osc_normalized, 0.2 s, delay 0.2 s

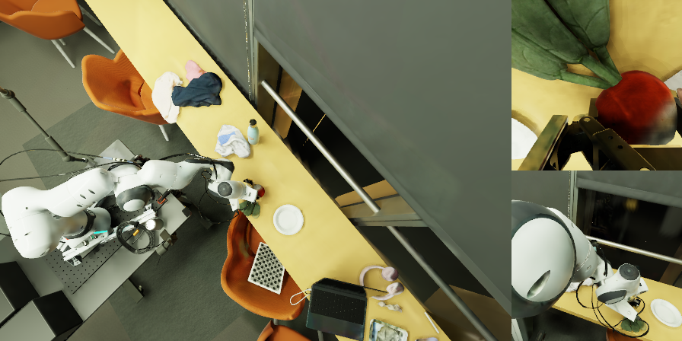R 682 -415 32, 38 -23 -90, 40 91 -7, 70. Camera 551 -551 1352, 16 17 -97, 72 -70 -1

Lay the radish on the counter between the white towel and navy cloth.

[0.003, 0.016, 0.130, 0.000, 0.000, 0.000, 0.33]
